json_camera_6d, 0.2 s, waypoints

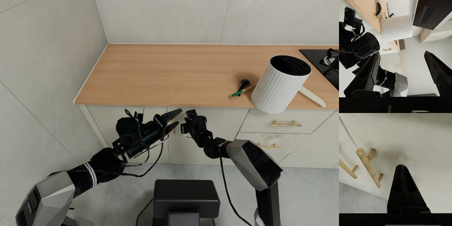R 85 32 841, -27 -44 86, 96 -22 19, 0. L 26 17 559, 79 -46 41, 10 -56 -82, 74. Camera 753, -1 -66 -75
{"right": {"position": [0.085, 0.032, 0.841], "rotation": [-0.107, -0.871, -0.480, 0.956, -0.223, 0.191], "gripper": 0.000}, "left": {"position": [0.026, 0.017, 0.559], "rotation": [-0.608, -0.685, 0.401, 0.095, -0.565, -0.820], "gripper": 0.074}}

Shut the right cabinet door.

{"right": {"position": [0.086, 0.028, 0.844], "rotation": [-0.107, -0.868, -0.485, 0.958, -0.221, 0.184], "gripper": 0.000}, "left": {"position": [0.030, 0.015, 0.553], "rotation": [-0.604, -0.676, 0.423, 0.078, -0.578, -0.812], "gripper": 0.075}}
